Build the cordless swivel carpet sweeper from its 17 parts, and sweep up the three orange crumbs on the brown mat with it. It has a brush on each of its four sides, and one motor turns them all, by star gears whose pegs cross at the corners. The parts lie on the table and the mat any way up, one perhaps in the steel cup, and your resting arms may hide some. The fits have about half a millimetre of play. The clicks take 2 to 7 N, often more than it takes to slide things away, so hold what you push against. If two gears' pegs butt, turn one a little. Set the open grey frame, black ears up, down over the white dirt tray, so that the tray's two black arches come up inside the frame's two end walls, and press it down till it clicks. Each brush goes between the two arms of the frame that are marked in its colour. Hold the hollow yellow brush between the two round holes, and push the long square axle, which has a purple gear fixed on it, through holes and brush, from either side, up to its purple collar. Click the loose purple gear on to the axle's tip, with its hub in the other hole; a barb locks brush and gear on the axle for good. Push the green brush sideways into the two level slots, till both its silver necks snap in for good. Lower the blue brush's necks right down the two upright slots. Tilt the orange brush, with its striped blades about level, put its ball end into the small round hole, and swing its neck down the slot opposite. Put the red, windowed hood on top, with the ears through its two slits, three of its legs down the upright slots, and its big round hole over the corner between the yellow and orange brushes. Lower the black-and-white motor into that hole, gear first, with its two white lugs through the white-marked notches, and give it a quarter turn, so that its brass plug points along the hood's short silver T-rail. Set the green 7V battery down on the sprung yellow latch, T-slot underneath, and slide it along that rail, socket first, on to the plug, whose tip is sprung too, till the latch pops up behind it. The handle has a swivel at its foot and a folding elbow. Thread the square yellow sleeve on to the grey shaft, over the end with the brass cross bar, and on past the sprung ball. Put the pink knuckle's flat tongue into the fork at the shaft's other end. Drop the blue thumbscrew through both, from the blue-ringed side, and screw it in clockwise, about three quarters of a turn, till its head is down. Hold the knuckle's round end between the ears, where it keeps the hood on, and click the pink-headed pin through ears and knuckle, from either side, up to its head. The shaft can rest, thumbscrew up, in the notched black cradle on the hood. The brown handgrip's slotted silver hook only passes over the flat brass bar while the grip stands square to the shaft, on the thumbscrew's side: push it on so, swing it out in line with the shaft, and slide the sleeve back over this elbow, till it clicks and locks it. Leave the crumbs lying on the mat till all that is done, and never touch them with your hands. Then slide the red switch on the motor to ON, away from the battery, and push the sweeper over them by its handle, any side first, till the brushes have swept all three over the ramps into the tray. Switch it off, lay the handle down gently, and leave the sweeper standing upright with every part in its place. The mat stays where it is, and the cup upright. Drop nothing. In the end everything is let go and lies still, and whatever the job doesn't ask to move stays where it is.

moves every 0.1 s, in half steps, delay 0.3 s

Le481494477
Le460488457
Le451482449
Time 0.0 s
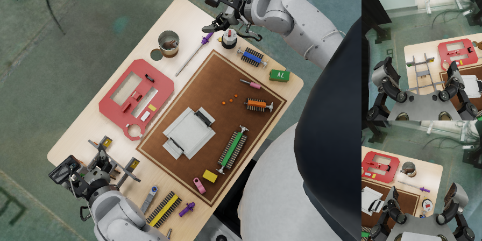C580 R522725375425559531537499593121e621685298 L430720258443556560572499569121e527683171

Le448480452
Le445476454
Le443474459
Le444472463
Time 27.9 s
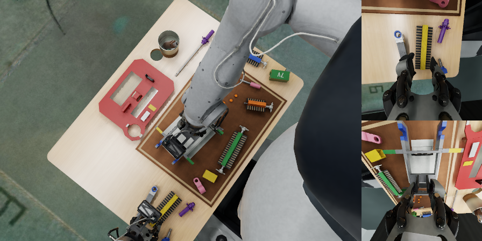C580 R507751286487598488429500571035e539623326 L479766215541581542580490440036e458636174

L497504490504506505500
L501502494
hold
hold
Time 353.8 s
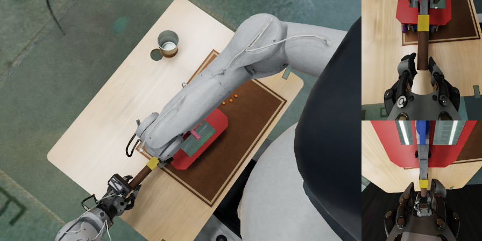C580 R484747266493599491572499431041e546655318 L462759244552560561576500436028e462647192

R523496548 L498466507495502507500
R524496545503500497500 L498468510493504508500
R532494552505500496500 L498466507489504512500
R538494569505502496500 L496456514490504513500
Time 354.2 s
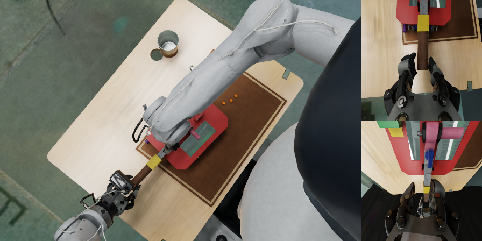C580 R489745276494599492572499431037e551653326 L462754244548567557576500435028e457637190

R525496547 L496470511496502508500
R525496547503500497500 L497470513495504507500
R531492554 L499466511489506512500
R537492571505500496500e543490537 L498456520490506513500
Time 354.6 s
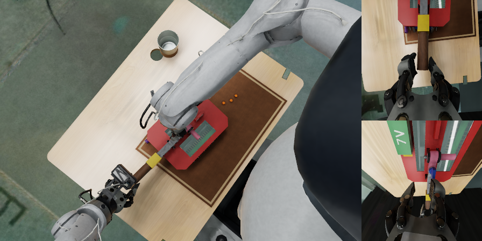C580 R495744286495600494572499430037e556650333 L462748246544574551575502433028e454626190

R523496548e530496522 L499470514493504508500
R523496541 L500472513493504508500
R533494550500500497500 L503468516489506512500
R538492569505502496500 L502458524489508512500
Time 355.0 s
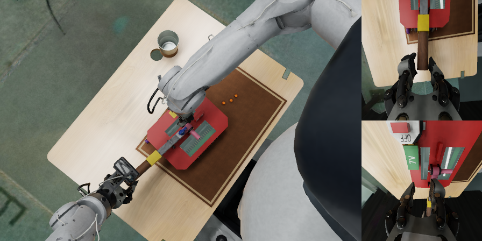C580 R500742297497600497572500431037e562648340 L462742248540581544572502431028e453618191

R525496547 L501470517493506508500
R525496544 L501474517493504508500
R531494554502498496500 L504470517488506510500
R535492569505500496500 L503462526489508512500e509454536
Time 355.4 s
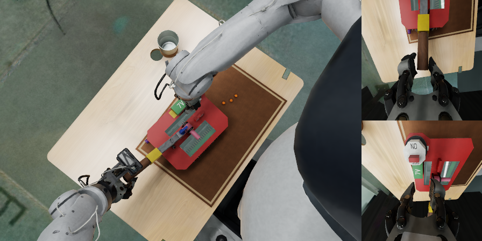C580 R506741307498600498571500430037e569645345 L462736251535586537570502428028e453610193

R524494545 L500472523493506508500
R512498518 L504472520490508510500
R504500502 L506468523486508511500
L505464532489510512500
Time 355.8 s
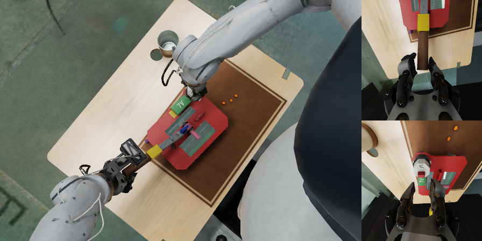C580 R511739317500600500572500430037e574643348 L462730254530591529567501426028e454604197

L501478520495506507500
L503482516495504504500
L503484513494504505500
L502482519495506507500
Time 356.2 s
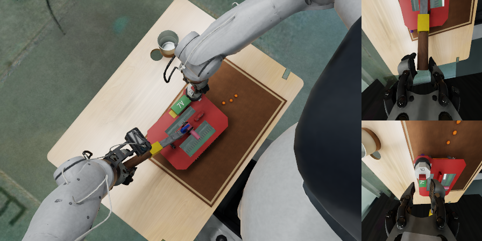C580 R512739319500600500572500430037e576642349 L463725258525595520563499423028e457598204

L503486513494506505500
L501486514495504504500
L500486516495504504500
L500488513495504504500
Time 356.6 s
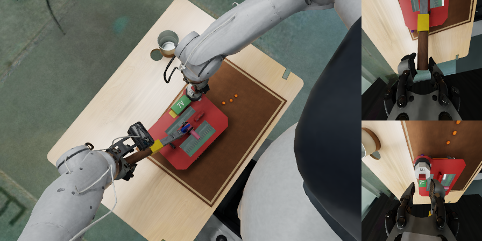C580 R512739319500600500572500430037e576642349 L464722260523596515561498421028e458595207

L500488513497502505500
L499492508
L499496506
hold
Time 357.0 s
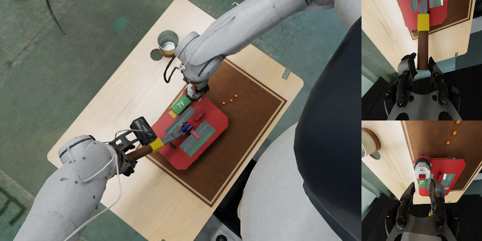C580 R512739319500600500572500430037e576642349 L464721262521597511560496420028e459594210

hold
R500514500
R500528503498502501500
R503524500
R506522498
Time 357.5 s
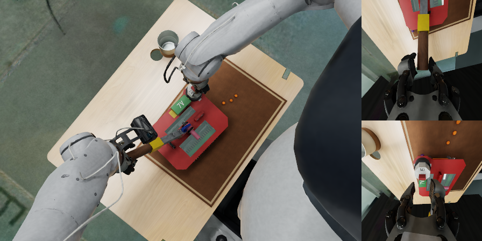C580 R512739319500600500572500430037e576642349 L464720263520598510559496420028e460593211

R502522496
R503524497
R502514499
R503506497500500500492
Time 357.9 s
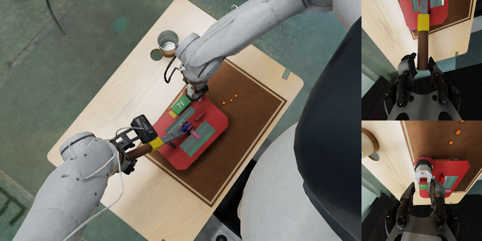C580 R512744319499600500571500430037e575644348 L464720263520598510559496420028e460593211

R502502496500500500492
R502502496499500498484
R502502499500500497484
R502502499502500499484
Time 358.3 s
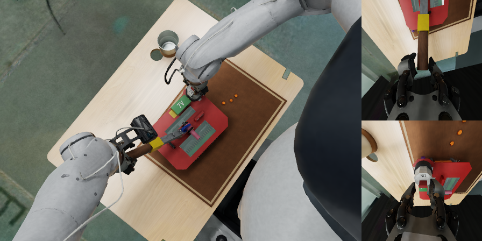C580 R512746319499600500571500430032e575645348 L464720263520598510559496420028e460593211

R500502500500502500487
R500502500500502500492
R502502499500502500492
R504502502500500500492
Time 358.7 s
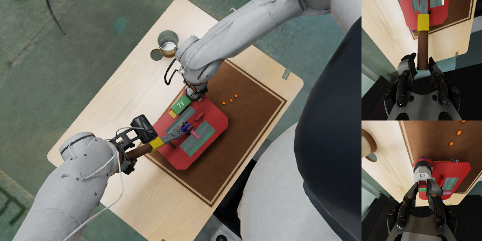C580 R512746319500600500572500430020e574645347 L464720263520598510559496420028e460593211

R507502505
R509502508
R512502511
R513502513
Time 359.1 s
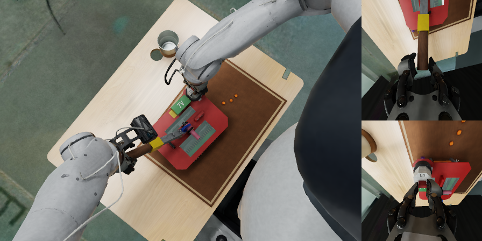C580 R512746319500600500571500430020e575645347 L464720263520598510559496420028e460593211

R513502513
R506502508
R504502505
R504502505502502499515
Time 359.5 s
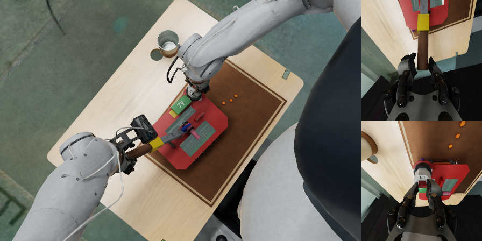C580 R514746320499600499572500430020e576644348 L464720263520598510559496420028e460593211

R504502505502502499515
R503502503500500500511
hold
hold
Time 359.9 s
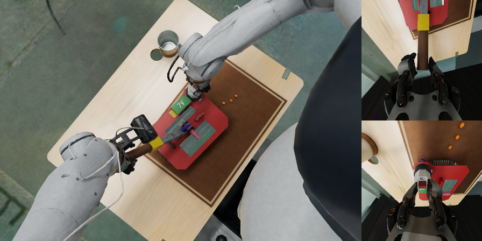C580 R514746321500600500571500430023e577644348 L464720263520598510559496420028e460593211

hold
hold
hold
hold
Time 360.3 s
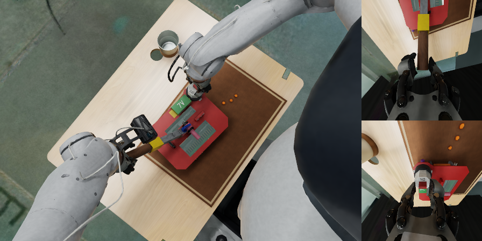C580 R514746321500600500572500430033e577644349 L464720263520598510559496420028e460593211

hold
hold
hold
hold
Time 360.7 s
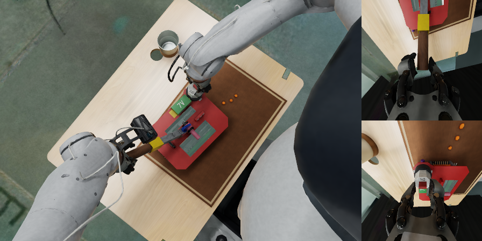C580 R514746321500600500572500430033e577644349 L464720263520598510559496420028e460593211

hold
hold
hold
hold
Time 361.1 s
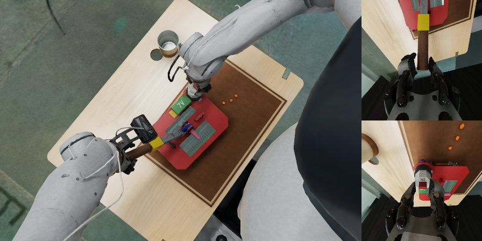C580 R514746321500600500571500430033e577644349 L464720263520598510559496420028e460593211

hold
R500484500
R500466500
R503464503 L511500504
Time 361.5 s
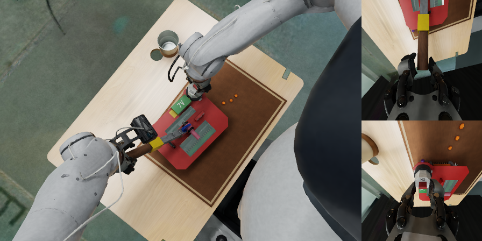C580 R514746321500600500571500430033e577644349 L464720263520598510559496420028e460593211

R508470507 L522500508
R516482507 L529500510
R515490509 L530500509
R513494507 L528500506
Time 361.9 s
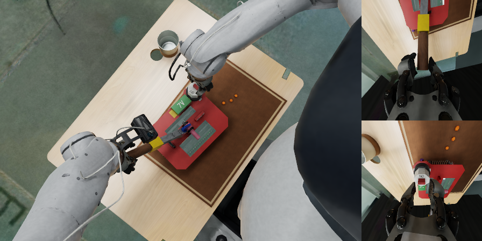C580 R516741321500600499572500430033e579642350 L464720263519598510560497420028e460593211

R507496505 L518500503
R505496503 L517500505
R508496504 L519500505
R511496504 L523500507
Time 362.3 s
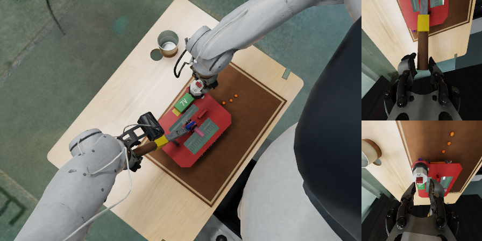C580 R519740322500600499572500430033e582641351 L468720265519598510560497420028e461592213

R512496506 L522500505
R507496505 L518500503
R500496503 L513500503
R496496501 L508500501
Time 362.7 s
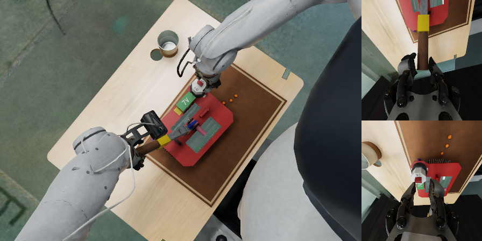C580 R521740323500600499572500430033e584640352 L470720266518598510560497420028e461592214

R496496501 L508500501
R497496500 L508500501
R497496500 L507500499
L507500499
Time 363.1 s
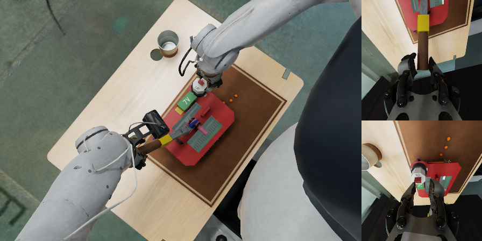C580 R522740323500600499571500430033e585640352 L471720266519598510560497420028e461592214

L507500499
L507500499
L507500499
L506500501
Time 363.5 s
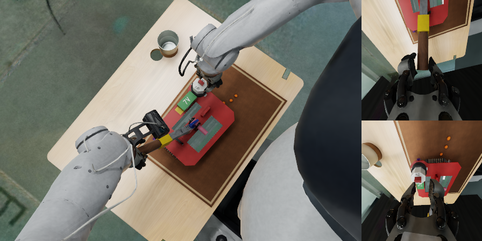C580 R522739323500600499572500430033e585640352 L471719266519598510560497420028e461592214

L504500502
hold
hold
hold
